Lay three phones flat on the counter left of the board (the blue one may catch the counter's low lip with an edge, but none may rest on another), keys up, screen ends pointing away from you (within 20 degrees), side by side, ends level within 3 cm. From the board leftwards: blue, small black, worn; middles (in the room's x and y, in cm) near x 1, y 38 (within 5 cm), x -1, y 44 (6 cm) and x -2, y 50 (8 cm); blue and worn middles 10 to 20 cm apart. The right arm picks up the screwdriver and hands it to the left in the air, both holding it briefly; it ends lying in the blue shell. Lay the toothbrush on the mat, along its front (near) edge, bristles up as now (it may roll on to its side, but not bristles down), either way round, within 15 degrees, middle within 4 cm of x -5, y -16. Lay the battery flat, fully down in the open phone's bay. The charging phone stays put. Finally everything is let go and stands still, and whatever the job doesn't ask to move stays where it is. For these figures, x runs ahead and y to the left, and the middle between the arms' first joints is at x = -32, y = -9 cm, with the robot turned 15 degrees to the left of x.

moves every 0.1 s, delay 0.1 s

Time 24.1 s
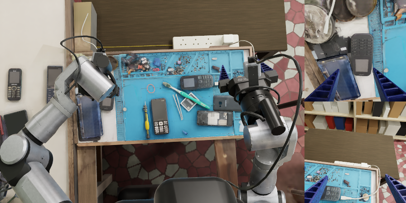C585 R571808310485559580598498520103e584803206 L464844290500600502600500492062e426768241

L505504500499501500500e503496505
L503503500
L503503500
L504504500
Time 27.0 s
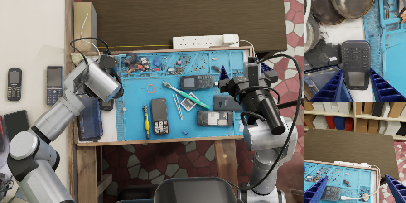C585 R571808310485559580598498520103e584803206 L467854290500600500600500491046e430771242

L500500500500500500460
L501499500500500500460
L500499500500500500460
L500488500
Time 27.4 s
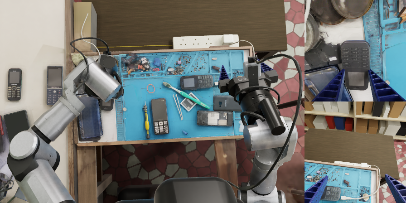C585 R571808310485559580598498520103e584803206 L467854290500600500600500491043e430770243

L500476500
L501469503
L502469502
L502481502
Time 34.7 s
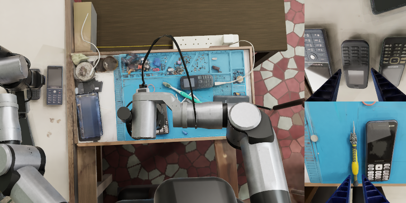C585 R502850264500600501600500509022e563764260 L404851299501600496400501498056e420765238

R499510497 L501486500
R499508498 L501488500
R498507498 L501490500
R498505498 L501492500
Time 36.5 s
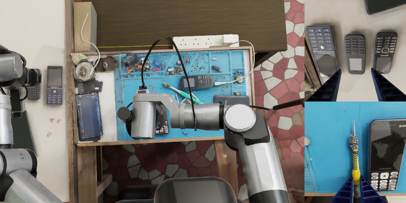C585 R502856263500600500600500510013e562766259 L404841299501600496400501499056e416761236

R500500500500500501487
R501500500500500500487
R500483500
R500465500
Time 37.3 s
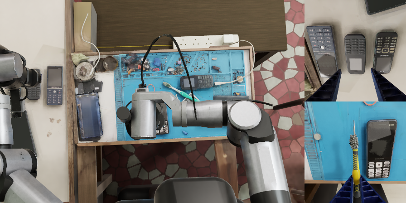C585 R501847263500600500600500510013e564762261 L404841299501600496400501499056e416761236

hold
R500496500499500505490 L513493497501499496485
R500492500499500509490 L527486494501499492485
R500490499499500511490 L531483493501500491491
R498489498499499511490 L531485493501500491500
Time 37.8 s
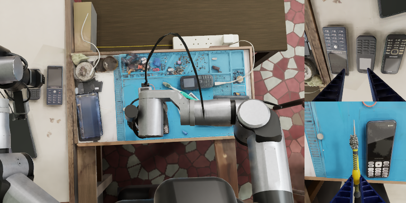C585 R501845263492600499599508509013e569762262 L411838297509600497400509497042e413762232

R499489499499499510490 L532486492502499491500
R499490499498499510490 L533487491502499491500
R499494499499500507490 L521491494501500494500
R500493500499500507490 L522492495501500494500
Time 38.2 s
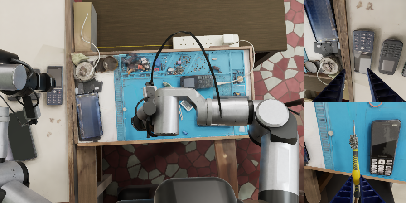C585 R501841263478598497597522510013e580762262 L424832294522598499402522496041e410763227

R500491500499499510490 L529490493501499492500
R502490502499500511490 L534489491501500491500
R501494500499500507490 L522493494501500494500e494497492
R502494501499500507490 L522493494501499494500e494497492
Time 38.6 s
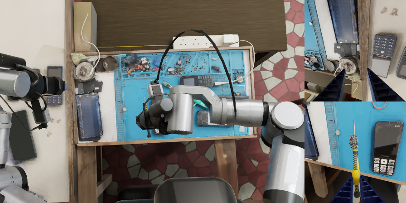C585 R502838264466594496593534510013e588763260 L435828292533595501406533495041e409764223

R502492501499500509490 L528492492501499492500
R504491503498500510490 L535490491501500490500
R502494501499499507490 L523493495501500494500
R504495503499500507490 L523493495501499494500
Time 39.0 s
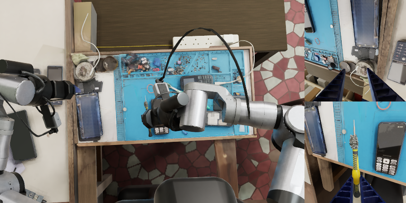C585 R502835265455589494589545510013e596764258 L446825288543590502410543494041e407765220

R504494503499500509490 L530491493501499492500
R506494505499501510490 L535490491502499490500
R503495502499500507490e513508489 L523493495501499493500
R504496503499500507490 L523493494501500494500
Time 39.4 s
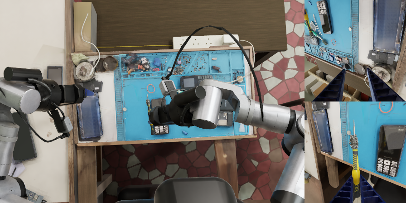C585 R504832266445583493583555510013e604765254 L457821286552585504415552493041e408767216

R504495504499500509490 L530490494501499492500
R508496507499501510490 L536489492501499490500
R506497505499501507490 L524493495501499493500
R506498506498501506490 L524494495502500494500
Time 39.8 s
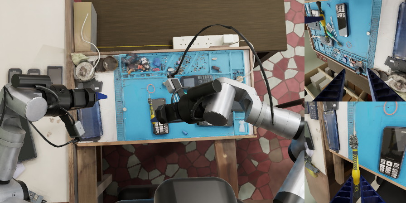C585 R506830267435576492575565510013e609768249 L469817283561579505422561492041e409771214

R506497506499500509490 L531493494502499492500
R509498509499501510490 L536492492501499490500
R507499505499501506490 L524495495501499493500
R506499506499501506490 L525500497501499493500
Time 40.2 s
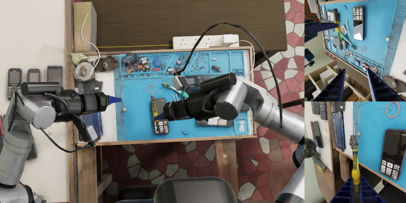C585 R508829269427567490567574510013e613770244 L480815280569572508429570492041e411775211

R506497506499500509490 L532503498501499492500
R509498508498501510490 L537505495501499491500
R507499506498501506490 L524503497501499494500
R503501503 L522510499500500495500
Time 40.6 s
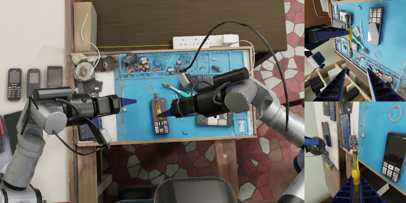C585 R511827271419558489558581509013e615772241 L492815279577563510437577492041e415781209

L527516503501500495500
L530519503500499495500
L520512502500499497500
L515510502
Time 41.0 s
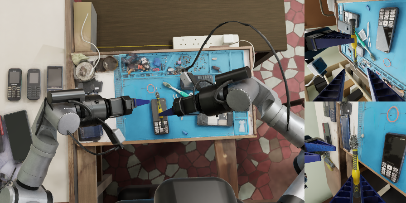C585 R511827271419558489557582508013e615773240 L502821280581558511443581492041e420787209

L514511504
L514511502
L511509502
L509507502
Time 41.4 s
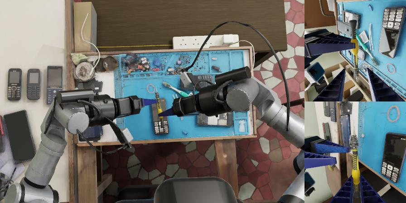C585 R511827271419557489557582508013e615773240 L508825280581558511443582492041e424789210

L508506502
L507505502
L505504502
L504504502
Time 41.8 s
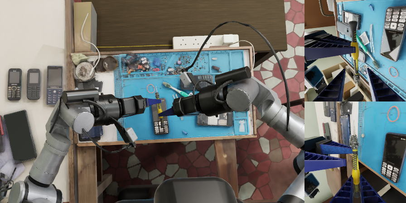C585 R511827271419557489557582508013e615773240 L510826281581558511443582493041e426790211

L505504501
L505504501
L504503501
L502502502
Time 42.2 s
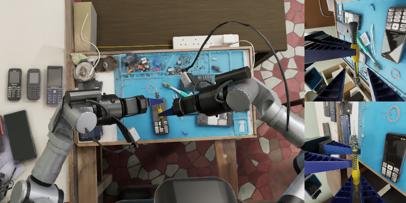C585 R511827271419557489557582508013e615773240 L512828281581558511443582492041e427791211

L501501501
hold
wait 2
L501501501500500500460
L500501501500500500460
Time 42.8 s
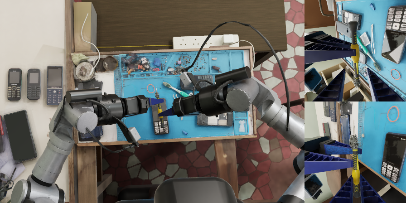C585 R511827271419557489557582508013e615773240 L512828281581558511443582492034e427791211

L500500500500500500474
L500500500500500500493
L500500500500500500493
L500500500500500500493
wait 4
R500500500500500500514
R500500500500500500513
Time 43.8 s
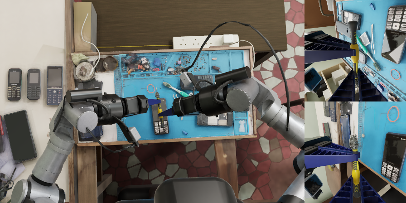C585 R511827271419557489557582508014e615773240 L512828281581558511443582492008e427791212

R500500500500500500510
hold
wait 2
R513493503502498498500
R525485505503496496500
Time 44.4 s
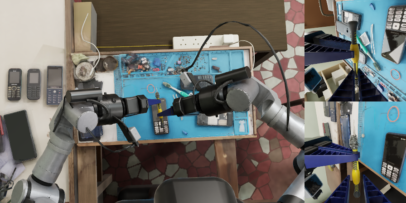C585 R512827271419558488557582508025e615772240 L512828281581558511443582492008e427791211

R520487506503497497500
R514493505505494494500 L485501499500500502493
R516497505507489489500 L471501498500500504493
R517498511509487488500 L463502497499500510493
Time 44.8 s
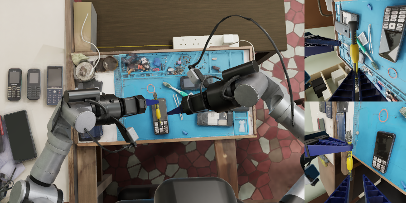C585 R520824273425565485563576517025e618767242 L509828281580559511441581492008e425790211

R517502512509488488500 L463502497498500514493
R511502508505493492500 L477499499499501509493
R509503507505492492500 L478499499500501510493
R513507509507489489500 L469501497499501514493
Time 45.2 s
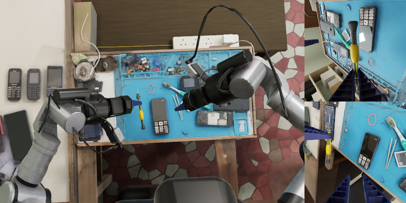C585 R526824276438576482569564534025e615762249 L496829280570571509430571490008e419784212

R508503508506493493500 L478499498499501510493
R508505508505493493500 L478500499499500510493
R512509510507489489500 L469501497498500514493
R507505509505492492500 L477500498499501510493
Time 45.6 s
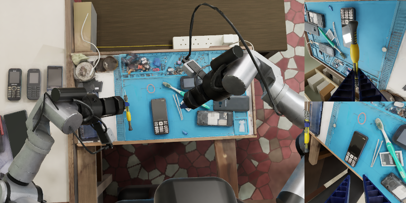C585 R530827279451585482571551548025e611759253 L485830279557582507419557489008e415779213

R507506508505493493500 L478500498499501510493
R511510509507490490500 L469502497498501514493e495491504
R507506506505492492500 L477500499500500510493e498495503
R506507506505492492500 L478500499500500509493
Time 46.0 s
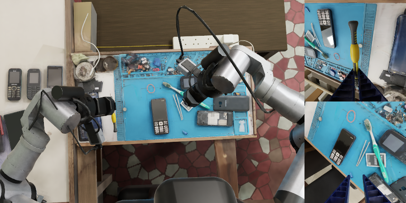C585 R534830282463592484570539560025e606757257 L474831278542590505410543489008e412775216

R509513509507490489500e485502506 L469502497498500513493
R505509505505493493500e489503504 L477501498499500510493
R504509504505492493500 L478505498499501510493
R507514506508489489500 L470510497498501514493
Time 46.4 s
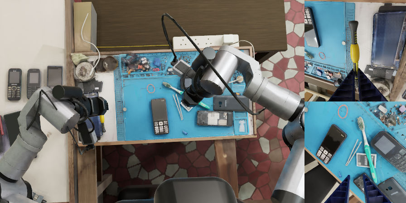C585 R536835285476596488566525571025e601757259 L464832277529596504405529488008e410772217

R502510503505492492500 L478506499498500510493
R502509501504493493500 L485511499499500509493
R503510503505492492500 L484516498499500511493
R502511501505492493500 L485517496498500510493
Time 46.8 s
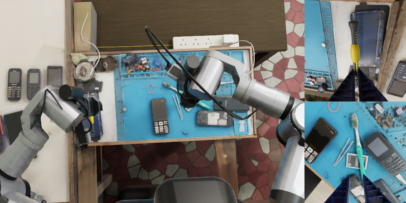C585 R538839286489599493559512580025e596757261 L455836277513599502402513488008e410770218

R502506502503495496500 L491510499499500506493
R501506501502497497500 L496510499499500503493
R500508501502498497500 L499511500499500502493
R500509500502498498500 L500511500499500502493
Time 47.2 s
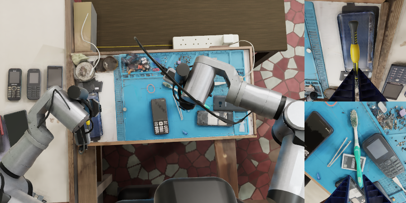C585 R539843287496600497554505584025e593758261 L452841276505600501401505488008e411771220

R500507501501498498500 L500509501500500502493
R501506500 L499507500
R501505501501499499500 L499506500499500502493
R501504501 L499506499
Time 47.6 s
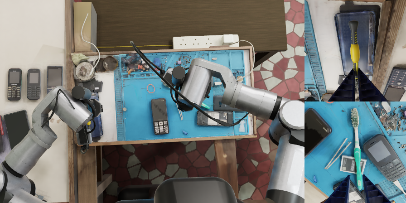C585 R539846287498600498553503585025e591759261 L452844276502600500401502488008e412773220

R500504499501499499500 L500505500
R500504499501498498500 L499505500500499501493
R500504500 L499505500
L500503499
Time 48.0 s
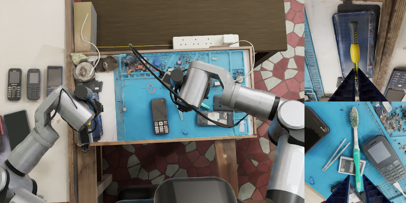C585 R539847287500600499551501586025e591760261 L452846276501600500401501488008e413774221

hold
hold
hold
R500505501 L499507500
R499510501 L499511500500499501493
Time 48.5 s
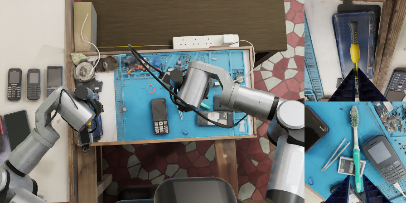C585 R539848287500600500551500586025e590760261 L452847276501600500401501488008e414774221

R500511499 L499512498
R501509499 L500509499500499500493
R501507500 L499508499
R501507499 L499507500
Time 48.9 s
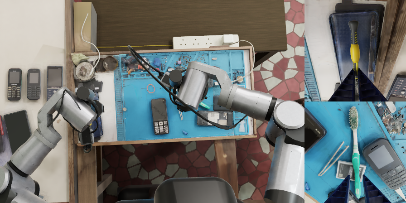C585 R538851287500600500551500586025e589761261 L451851276500600500401500487008e414776220

R501506499 L499506499499499500493
R501506499 L499505500e504507497
R500505499 L500505500e505508496
R501505499 L499505500
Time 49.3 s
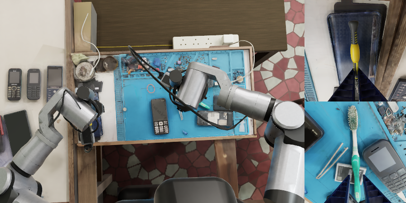C585 R539853287500600500551500586025e589762261 L451854276500600500401500486008e416777220

R501503499 L499502500
R501502499
hold
hold
R500501499500500500475 L500500500501499500525
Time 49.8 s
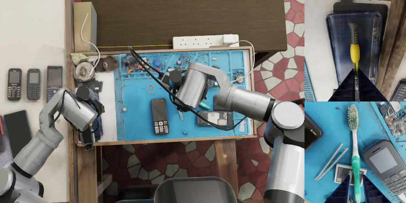C585 R539854287500600500551500586025e589763260 L451854276500600499401500486008e416778219

R500501499500500500475 L500500500501499500525
R500501499500500500487 L500500500500500500519
R500501499500500500489
R500500499500500500489
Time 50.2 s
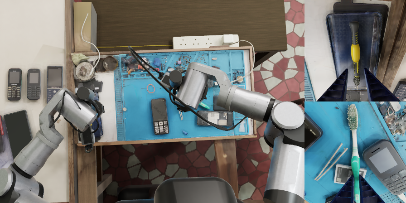C585 R539854287500600500551500586011e589763260 L451854276500600500401500485032e416778219

R500500500500500500489
hold
L500485499
L500470499
L501465503
L501477503
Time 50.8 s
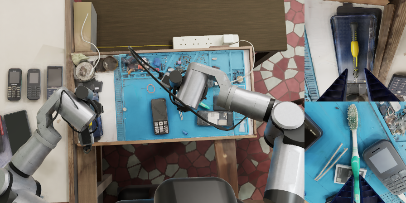C585 R539854287500600500551500586011e589763261 L451847275500600499401500485032e415776220

R500481500 L500468502
R500462499 L500453501
R499469504 L500465505
R498489504 L501488503
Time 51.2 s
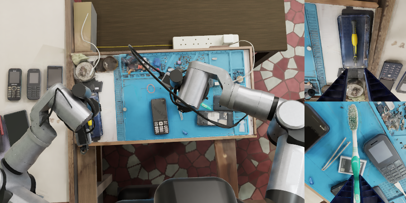C585 R539847286500600499551500586011e591760261 L451833276500600499401500485032e413771222

R500498502
R501498502
R500498502
R500499502
R500499502
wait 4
R506497487500493500490
R512494473500487500490
R510497476499489500490
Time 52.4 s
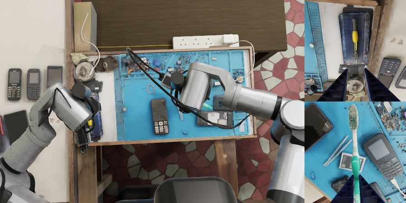C585 R540844284500600500546500589011e593758261 L451832276500600500401500485032e412770223

R510500475499489500490
R513500470500487500490
R511501472500489500490
R510502474500490500490
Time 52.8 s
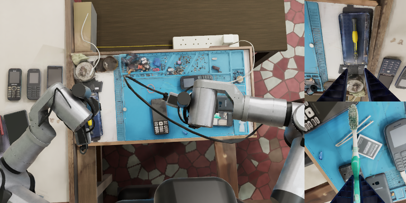C585 R545843274500600500530500595011e601757259 L451832276500600500401500485032e412770223

R511502475500489500490
R510503475499490500490
R506502482499493500490e509505493
R505506487499494500490e506508494
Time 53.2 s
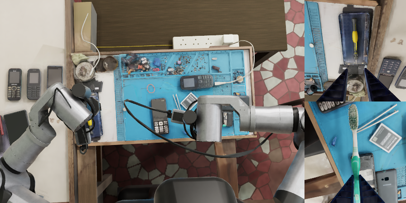C585 R549844265501600500517500599011e605757257 L451832276500600500401500485032e412770223

R503508490500496500490
R503509492500497500490
R502507492499497500490
R502506494499497500490
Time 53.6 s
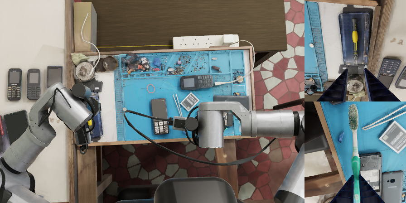C585 R550847262501600500511500599011e607759255 L451832276500600500401500485032e412770223

R502506495500497500490
R502506494
R502505494500498500490
R502505495499498500490
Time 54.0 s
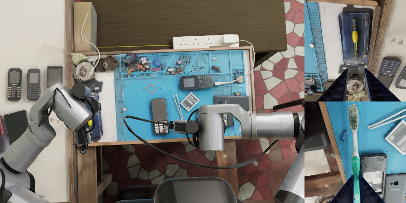C585 R550849261501600501508499600011e607760254 L451832276500600500401500485032e412770223

R502503496
R501502498
R501501498
R501501498
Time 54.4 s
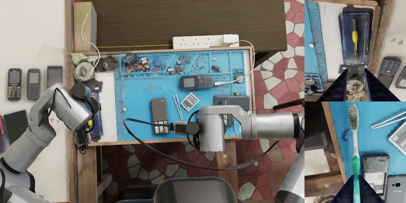C585 R551849260501600500506500600011e607760254 L451832276500600500401500485032e412770223

R500501498
R501501498
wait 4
R500504500
R500507500
R500508500
R499507500
R499506501
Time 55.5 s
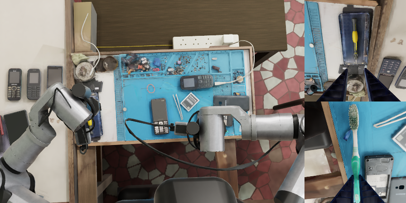C585 R551852260501600499507500600011e608761254 L451832276500600500401500485032e412770223

R499506501
R499507501
R499505500
R499502500
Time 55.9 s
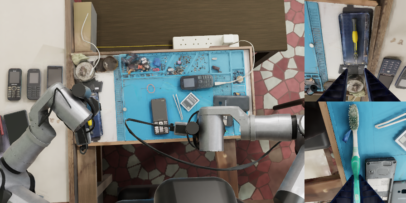C585 R551854260501600499507500600011e607763253 L451832276500600500401500485032e412770223

hold
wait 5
R500500500501500500514
R500500500501500500506
hold
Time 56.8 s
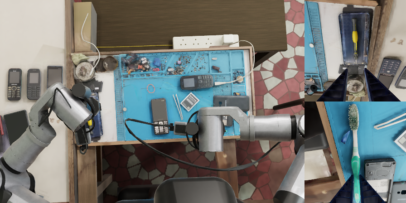C585 R551855260501600500507500600016e607763253 L451832276500600500401500485032e412770223

hold
hold
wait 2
R499485502500496500500
R498470504500493500500
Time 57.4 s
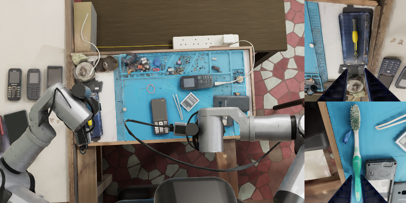C585 R551854259501600500505500600017e607762254 L451832276500600500401500485032e412770223

R494471515501488501500
R492480519501483501500
R491488523501482500500
R489492525501482500500
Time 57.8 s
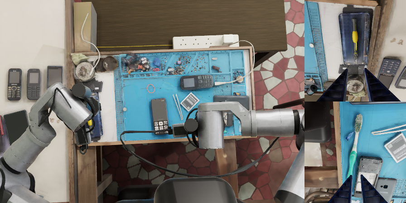C585 R549845264501600499484501599017e606757257 L451832276500600500401500485032e412770223

R487496525500482500500
R488498525500483500500
R489500526501483500500e488501505
R489501525501482500500e488502504
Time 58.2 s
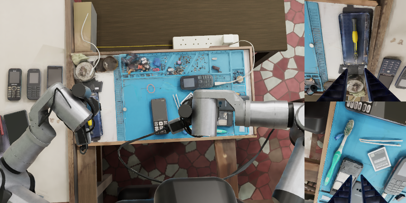C585 R544843273501600499458501591017e601754260 L451832276500600500401500485032e412770223

R489502523500484500500
R491503520500487500500
R493503516501489500500
R496506510500492500500
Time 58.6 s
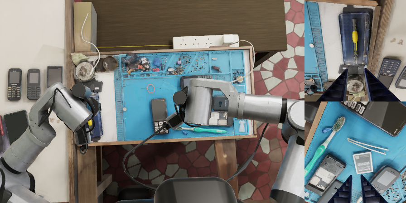C585 R540844281501600500438501578017e597755261 L451832276500600500401500485032e412770223

R497507507500495500500
R499507505500497500500
R499506504501497500500
R500506503500497500500
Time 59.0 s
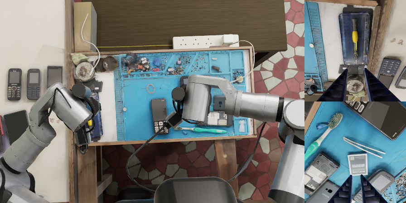C585 R539847283501600500432501573017e595755262 L451832276500600500401500485032e412770223

R499506502500497500500
R499506503500498500500e496494503
R499505502500498500500e496492504
R500501504
